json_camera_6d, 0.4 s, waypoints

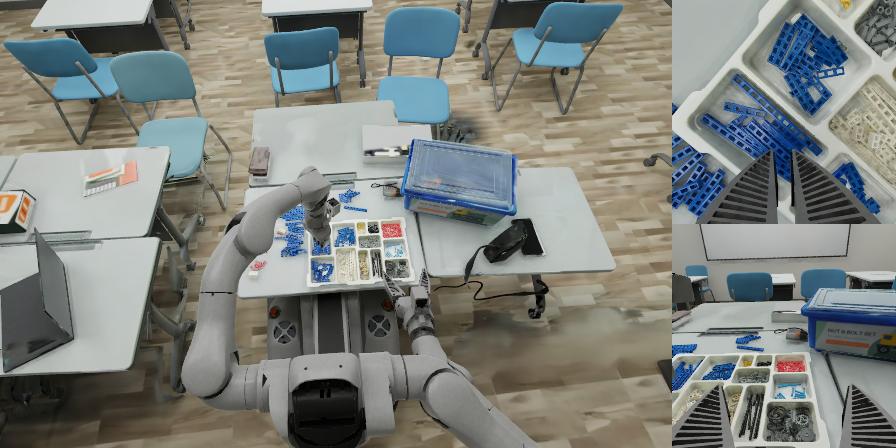R 219 158 1205, -6 -59 80, 100 -6 4, 119. L -57 75 1393, 3 50 87, 71 60 -37, 14. Camera 1271, -3 -53 -85
{"right": {"position": [0.219, 0.158, 1.205], "rotation": [-0.027, -0.804, -0.594, 0.998, -0.061, 0.036], "gripper": 0.119}, "left": {"position": [-0.057, 0.075, 1.393], "rotation": [0.705, -0.625, 0.335, 0.708, 0.602, -0.368], "gripper": 0.014}}

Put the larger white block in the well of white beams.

{"right": {"position": [0.219, 0.158, 1.205], "rotation": [-0.027, -0.804, -0.594, 0.998, -0.061, 0.036], "gripper": 0.119}, "left": {"position": [-0.202, 0.013, 1.438], "rotation": [0.434, -0.824, 0.365, 0.900, 0.380, -0.212], "gripper": 0.037}}
